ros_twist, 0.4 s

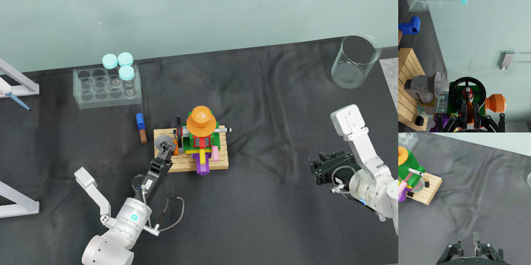R 444 -210 174, 66 26 -70, 37 -93 0, 16. L 519 84 126, 85 -53 -2, 2 -2 100, 10. Camera 86 69 1083, 44 -5 -90, -11 -99 0

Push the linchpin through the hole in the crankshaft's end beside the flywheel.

right_twist: {linear: {x: 0.000, y: 0.000, z: 0.000}, angular: {x: 0.00, y: 0.00, z: 0.00}}
right_gripper: {position: 0.015}
left_twist: {linear: {x: 0.001, y: 0.004, z: 0.003}, angular: {x: 0.00, y: 0.00, z: 0.00}}
left_gripper: {position: 0.000}
